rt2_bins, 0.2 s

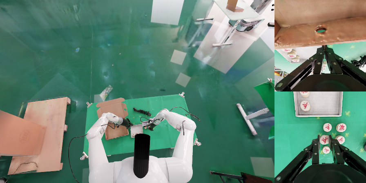R 364 -119 52, -1 24 -97, 100 2 0, 24. L 410 56 25, 1 -45 -89, 100 2 0, 2. Camera 55 0 1442, 48 -2 -88, -7 -100 -2

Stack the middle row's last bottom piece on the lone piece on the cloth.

0 130 118 127 128 128 129 202 128 128 128 128 128 128 255
